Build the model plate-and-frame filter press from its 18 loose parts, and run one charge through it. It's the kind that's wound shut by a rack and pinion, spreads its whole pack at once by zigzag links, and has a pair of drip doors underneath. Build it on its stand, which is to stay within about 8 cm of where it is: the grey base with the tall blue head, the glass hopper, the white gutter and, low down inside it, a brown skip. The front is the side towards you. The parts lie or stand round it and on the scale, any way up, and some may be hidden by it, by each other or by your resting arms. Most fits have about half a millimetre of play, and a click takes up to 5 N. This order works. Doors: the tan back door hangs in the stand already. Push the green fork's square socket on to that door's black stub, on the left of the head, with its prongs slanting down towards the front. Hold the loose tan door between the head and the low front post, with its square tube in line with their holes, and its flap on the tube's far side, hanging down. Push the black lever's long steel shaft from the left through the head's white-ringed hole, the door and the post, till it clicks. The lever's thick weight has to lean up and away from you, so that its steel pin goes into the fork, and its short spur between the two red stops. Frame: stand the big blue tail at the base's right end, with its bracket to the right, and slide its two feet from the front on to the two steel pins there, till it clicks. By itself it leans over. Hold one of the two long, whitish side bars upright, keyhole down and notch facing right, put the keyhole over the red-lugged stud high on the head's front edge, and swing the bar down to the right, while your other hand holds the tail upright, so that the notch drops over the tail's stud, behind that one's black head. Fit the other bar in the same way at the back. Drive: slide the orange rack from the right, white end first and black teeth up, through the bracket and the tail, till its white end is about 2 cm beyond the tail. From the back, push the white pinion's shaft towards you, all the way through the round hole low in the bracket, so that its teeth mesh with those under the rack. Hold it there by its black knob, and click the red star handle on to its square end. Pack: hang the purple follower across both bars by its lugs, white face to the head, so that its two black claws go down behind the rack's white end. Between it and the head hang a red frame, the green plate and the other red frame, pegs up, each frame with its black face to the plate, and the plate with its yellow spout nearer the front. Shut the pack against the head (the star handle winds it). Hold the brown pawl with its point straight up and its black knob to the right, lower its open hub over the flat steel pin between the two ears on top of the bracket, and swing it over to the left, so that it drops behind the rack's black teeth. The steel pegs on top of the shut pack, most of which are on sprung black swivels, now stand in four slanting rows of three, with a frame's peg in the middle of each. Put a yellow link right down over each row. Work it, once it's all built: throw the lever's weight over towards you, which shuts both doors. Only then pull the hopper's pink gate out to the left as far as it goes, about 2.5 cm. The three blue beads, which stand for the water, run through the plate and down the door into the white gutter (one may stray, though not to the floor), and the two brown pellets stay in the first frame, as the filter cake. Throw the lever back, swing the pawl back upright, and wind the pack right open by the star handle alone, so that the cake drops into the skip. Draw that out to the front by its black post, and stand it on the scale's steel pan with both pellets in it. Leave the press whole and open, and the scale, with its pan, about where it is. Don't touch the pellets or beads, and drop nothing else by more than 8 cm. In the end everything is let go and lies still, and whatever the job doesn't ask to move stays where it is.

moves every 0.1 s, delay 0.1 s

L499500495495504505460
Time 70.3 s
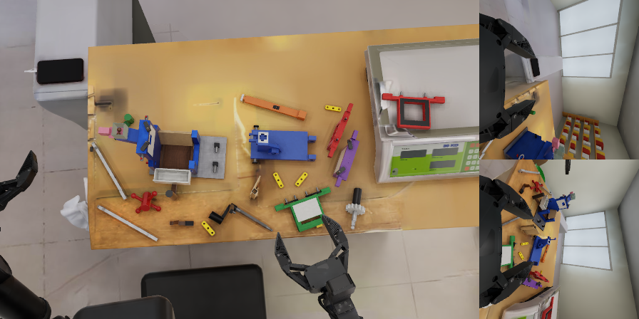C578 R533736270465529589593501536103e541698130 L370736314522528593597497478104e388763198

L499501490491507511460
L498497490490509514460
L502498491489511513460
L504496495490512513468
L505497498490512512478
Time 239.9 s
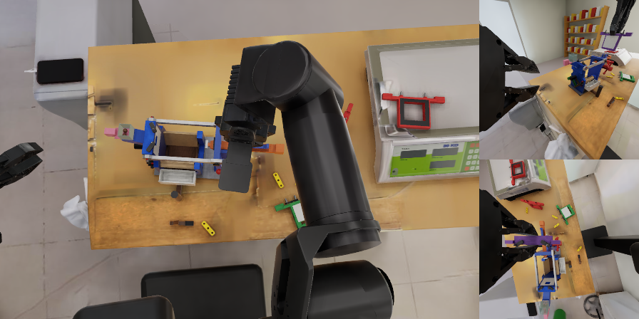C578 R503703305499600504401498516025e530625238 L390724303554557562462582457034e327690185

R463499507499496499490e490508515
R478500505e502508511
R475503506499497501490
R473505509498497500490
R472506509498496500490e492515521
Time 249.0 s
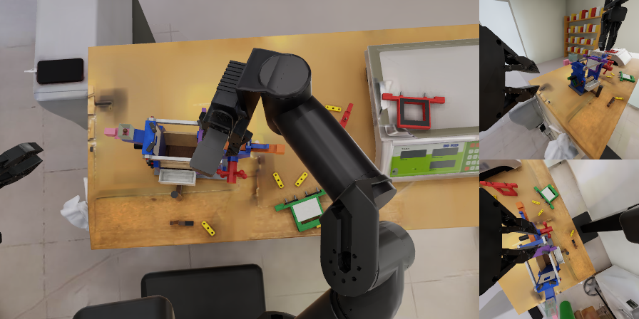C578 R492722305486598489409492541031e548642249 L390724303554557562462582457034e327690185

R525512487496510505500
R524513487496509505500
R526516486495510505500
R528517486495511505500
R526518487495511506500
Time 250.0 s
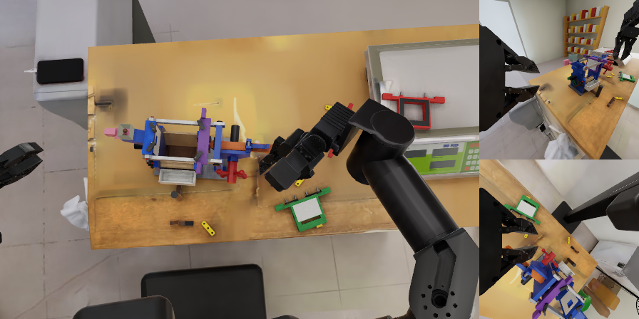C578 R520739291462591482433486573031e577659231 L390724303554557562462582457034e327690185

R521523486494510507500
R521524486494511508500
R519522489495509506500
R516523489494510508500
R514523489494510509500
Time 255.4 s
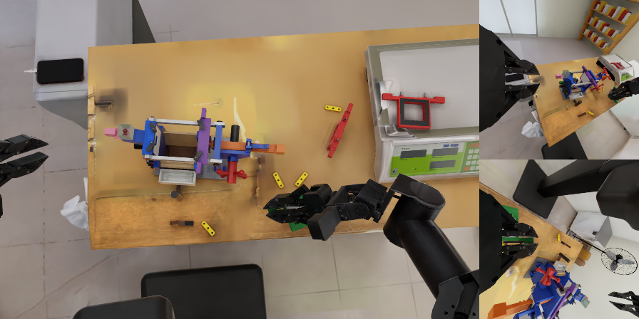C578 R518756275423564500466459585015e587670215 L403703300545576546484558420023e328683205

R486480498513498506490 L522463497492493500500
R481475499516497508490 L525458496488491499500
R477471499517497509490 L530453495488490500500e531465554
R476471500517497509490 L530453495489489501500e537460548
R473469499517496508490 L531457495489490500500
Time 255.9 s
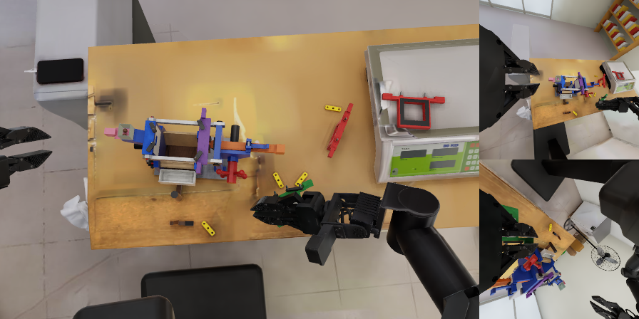C578 R509745274415551512470434569015e587667210 L413685298538585536500539408023e338669225

R472468500518496508490 L527459496489489501500
R472469501516497508490 L520467498490489502500
R472471502515497508490 L515474498491489502500
R478478501511497506490 L509483499493491502500e525465494
R478478501510498505490 L505490500498496501500e513476490
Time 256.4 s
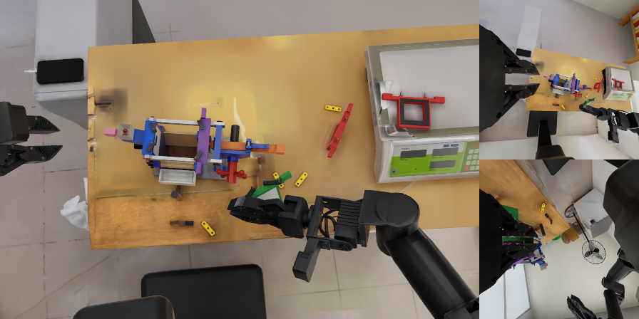C578 R496731274408535519476414546015e587668206 L423671296531592524518519404023e355649236

R475476502512498505490 L500493501
R474475501512497505490 L499496500
R473476502512497505490 L498499500
R471475503512497505490 Le501491491
R469473502512497505490 Le501490489
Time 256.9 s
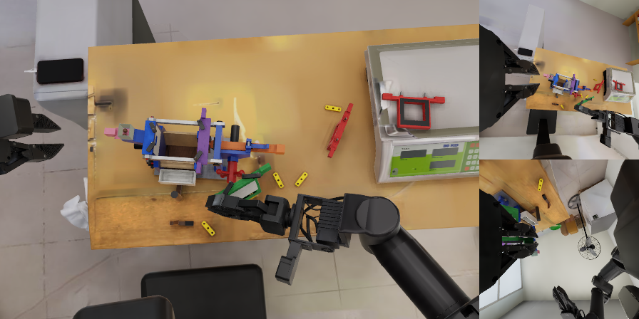C578 R483720275405524521482405527015e588671206 L424669296530593524520519404023e358644234

R481482501508498503490 L497495501
R480483501507498503490 L498497500
R475480504509498503490 L499499500
R469475502511497503490e501519513 Le502493493
R480482501507498502490e500512509 Le502492492
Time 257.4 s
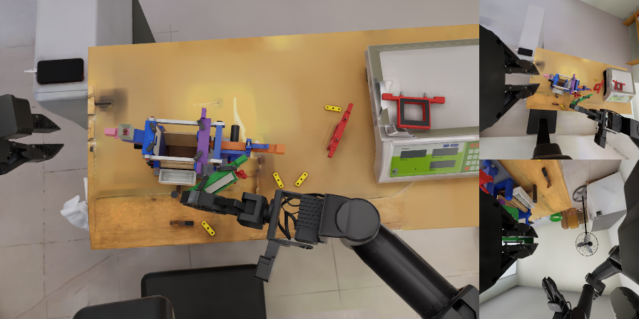C578 R471711277404516521486401511015e589679210 L424669296530592524520519404023e358642231

R479485501506498501490 L498496501
R474483504508499501490 L499497500
R468475503510499503490
R479482501507499502490
R478482501506499502490 Le502494494
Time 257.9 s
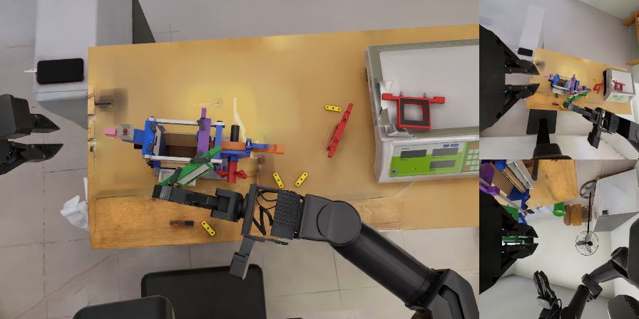C578 R459703279403511521488401497015e588692217 L424669296530592524520519404023e358640229

R473482505508500500490 Le502493493
R467476503509499501490 L499498501
R478482502506499502490
R478484502505499501490e481529524
R472485506506501498490
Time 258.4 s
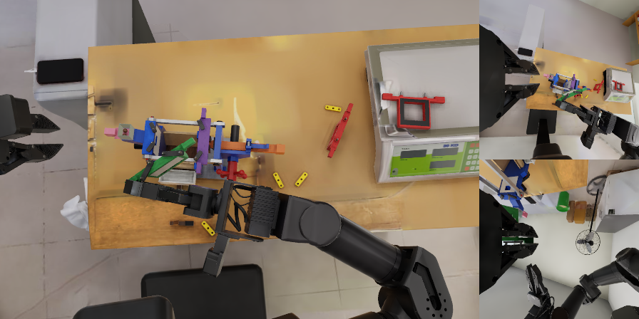C578 R447696281403509522487402486015e582709228 L424669296530592524520519404023e358638227

R467479505507501500490
R477484501506500500490
R477487502505500498490 Le502494494
R471488507506502497490 Le503494494
R465484507507502497490 L498498501
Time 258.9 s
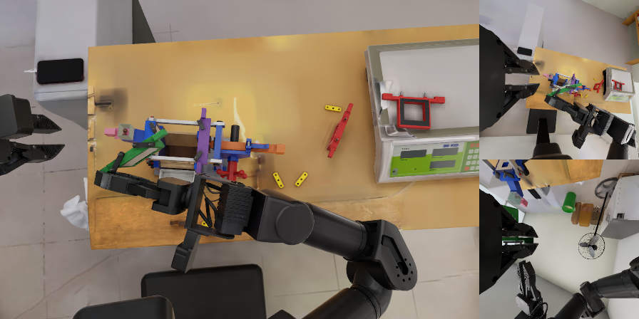C578 R434690284404511527483404477015e569718243 L424669296530592524520519404023e358638227

R477489502504501498490
R476491504504502497490e471504524
R470495510505505493490e462502529
R463492507505505493490
R476492503504502496490
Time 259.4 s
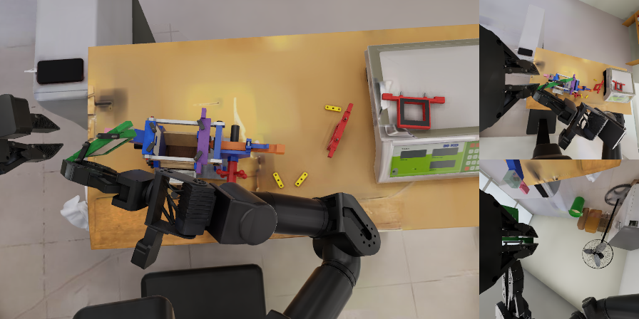C578 R420686289408517535472409470015e553720257 L424669296530592524520519404023e358637226

R477499505503504494490 Le503495495
R473507513504508490490 Le503494495
R473505505504505492490 L499498500
R479511507504506490490
R480520512505510487490
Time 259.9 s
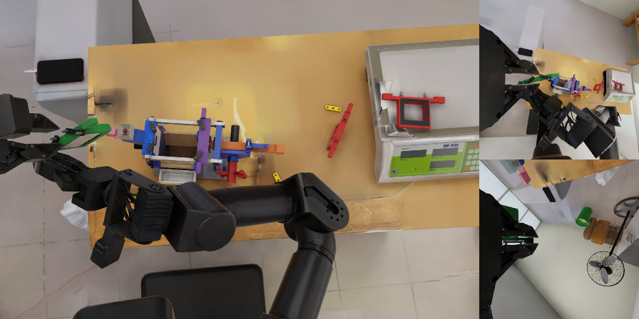C578 R408688294415527546457416468015e537715267 L424668296530592525520519404023e359636224

R483528510506510486490
R488533507505509487490
R495524505503506491490
R498522502503505493490
R502522505504506494490
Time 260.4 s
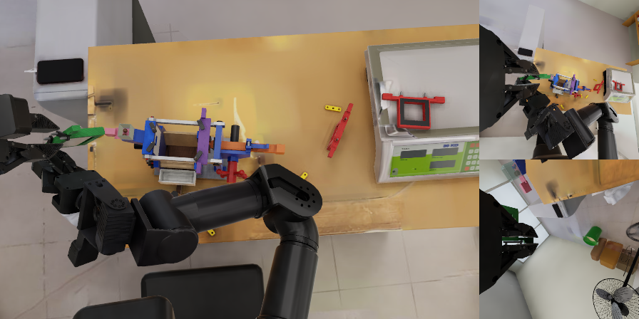C578 R403700299430538561436430470015e526712271 L424668296530592525520519404023e359636224

R501525502503505495490
R502521503502504496490 Le503496496
R501518502501503496490 Le503495496
R501510501
R499500499
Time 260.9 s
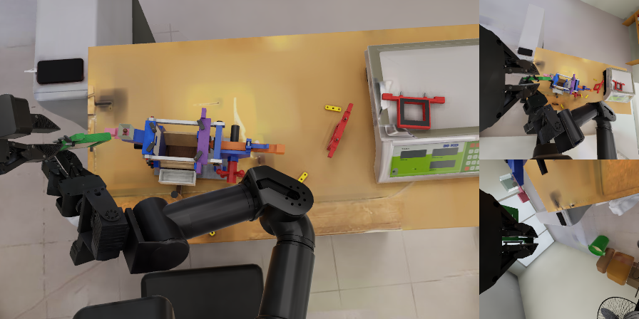C578 R404710300438539568428436472015e523714270 L424669296530592524520519404023e359635223

R498494499
R497492498
R498492499
R498493499
R498493499e499489504
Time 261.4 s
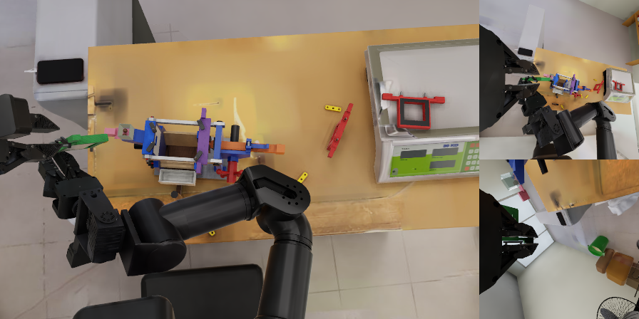C578 R403708299439540568428437472015e522713271 L424669296530592524520519404023e359635223

R498493499e499488504
R499495500
hold
hold
hold
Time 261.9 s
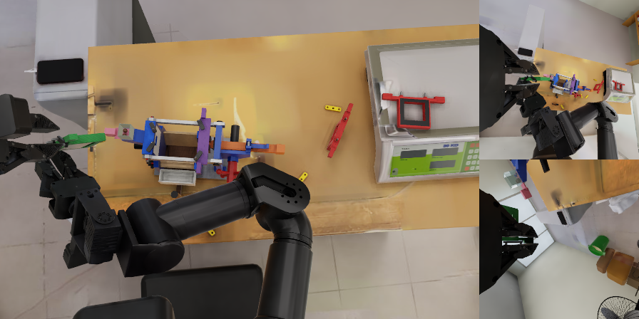C578 R402706299439540568428437472015e521710272 L424669296530592525520519404023e359635223

L502508503
L504515505
L504518504
L502511502499500499500
L501509502
L501508502
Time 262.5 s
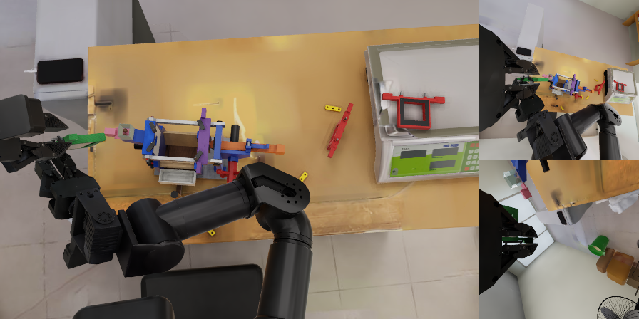C578 R402706299439540568428436472015e521710272 L425674298530592525520519404023e359636225

L502509501
L502508501
L502507501
L501507501
L501508501
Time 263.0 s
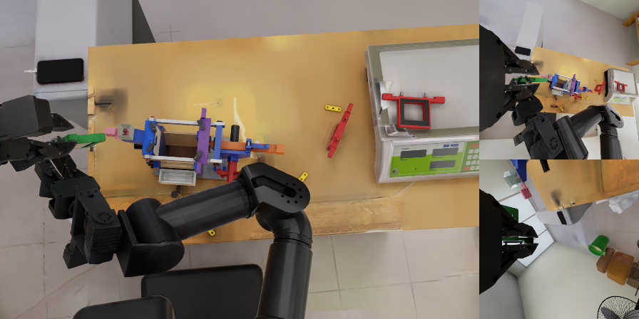C578 R402706299439540568428436472015e521710272 L427677299530592525520519404023e359638227

L501506500499500500477
L500502499499500500477
L500501499499500500485
L500500500500500500491
L500500500500500500491
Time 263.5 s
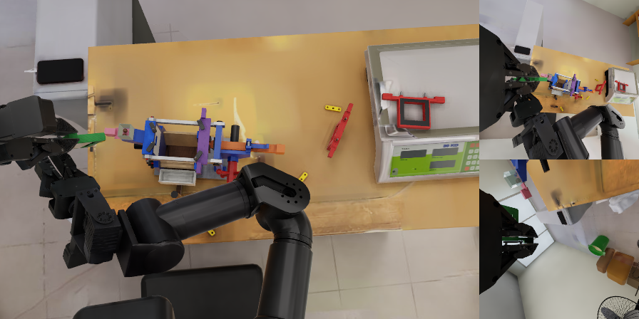C578 R402706299439540568428436472015e521710272 L427679299530592524520519404010e358638227

L499501500500500500491
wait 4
R500500500500500500516
R500499501500500500516
R500499501500500500514
R500500501500500500506
R500500500
hold
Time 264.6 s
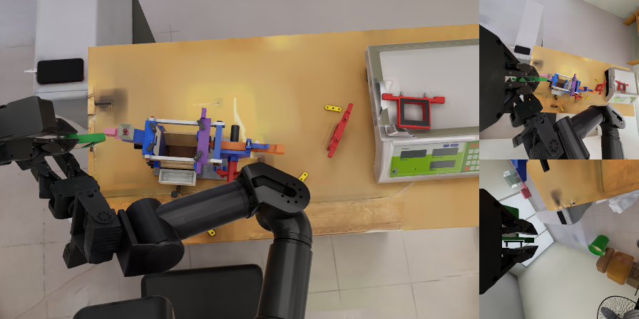C578 R402706299438540568428436472029e521710272 L427679299530592524520519404010e358638228

hold
R505499489 L495500511
R510498478 L490501522
R522501481493504499500 L494505520503506503491
R532504490486508498500 L500507512506513506491
R523499497490506500500 L502505504504510504491
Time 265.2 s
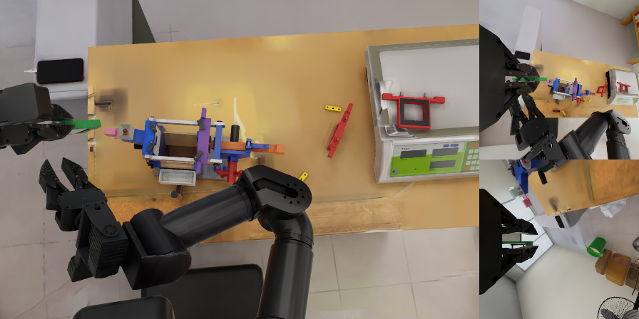C578 R409706293442546568426436480029e523710272 L424679306529592526513523404010e358639229

R522499500493505500505e513489501 L502504501502507503491
R531504502491507499505e520487501 L505504501504509504491
R538501504492508498500 L507505500504511505491
R525500502495505499500 L504504500503507504491
R525500504495504500500 L505505499503507504491
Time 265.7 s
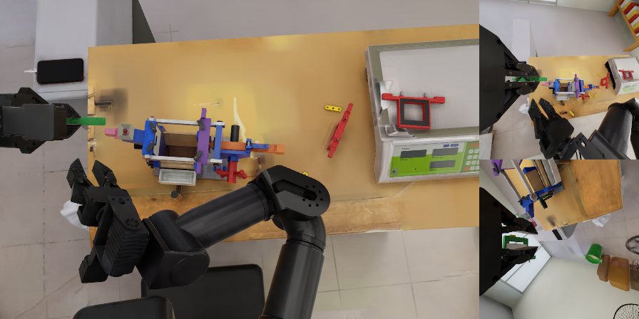C578 R423707294451557566423436498033e530707271 L426681307527592528496531405010e357641229

R532504504493506499500e526487496 L508505499504509504491e498505504
R538503506492508499500e531482495 L509505499504510505491e498505505
R526500504496505499500 L507504498502507503491
R526500505496505499500 L507504497502507503491
R532503505494506498500e527486491 L509505497504510505491
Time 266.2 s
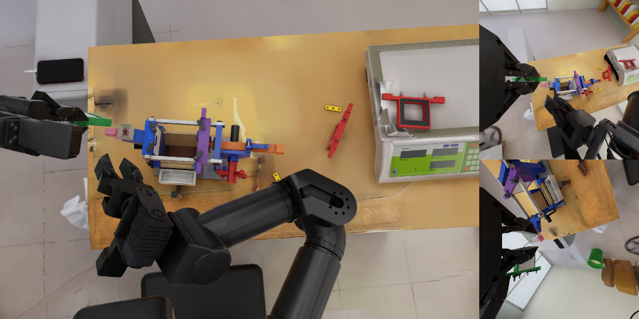C578 R438709296458565563423438512033e541702269 L430683307524592531481536409010e357642230

R538503507493507499500e532483488 L511506496504511506491
R527499506496505499500 L507505497502507504491
R526500505496505499500 L508505497502507504491
R532502505495506499500 L510506497504509505491
R538503507494507499500e530484482 L512507496504511506491
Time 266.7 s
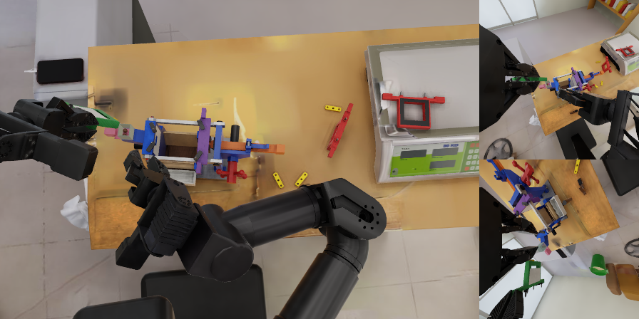C578 R453710298465572560423442526033e553697265 L434684306522592533464539415010e357642231

R526502505496505499500e523480486 L508505497502507504491
R527499507498506498500 L508505497502507504491
R532503505495506498500 L510506497503509506491
R538503507494508498500 L512508495504511507491
R527502506496506499500e518489484 L509506496502508505491e502503505
